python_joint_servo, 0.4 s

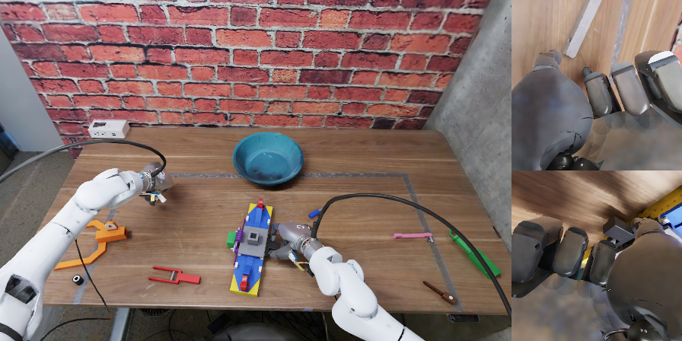R joints -52 -40 -40 -121 -42 -35 17, 492 -35 33, 10 47 -88, -99 16 -2, 31, tips -21 -135 248, -17 -175 248, -3 -137 150, 18 -140 143, 34 -151 127. L joints 19 51 42 -78 72 -22 -12, 663 350 43, 17 43 -88, 93 -36 1, 36, tips -47 143 238, -47 189 238, -19 146 142, 0 150 131, 19 159 122. Camera 41 8 890, 66 1 -75, 2 -100 0
right.servo_j([-0.916, -0.703, -0.699, -2.108, -0.741, -0.619, 0.303])
right.gripper.move(0.031)
right.move_thumb(-0.021, -0.135, 0.248)
right.move_index(-0.017, -0.175, 0.248)
right.move_middle(-0.003, -0.137, 0.150)
right.move_ring(0.018, -0.140, 0.143)
right.move_little(0.034, -0.151, 0.127)
left.servo_j([0.334, 0.897, 0.729, -1.360, 1.263, -0.392, -0.203])
left.gripper.move(0.036)
left.move_thumb(-0.047, 0.143, 0.238)
left.move_index(-0.047, 0.189, 0.238)
left.move_middle(-0.019, 0.146, 0.142)
left.move_ring(0.000, 0.150, 0.131)
left.move_little(0.019, 0.159, 0.122)

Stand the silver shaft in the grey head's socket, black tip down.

right.gripper.move(0.034)
right.move_index(-0.017, -0.174, 0.248)
left.servo_j([0.302, 0.886, 0.752, -1.318, 1.298, -0.403, -0.176])
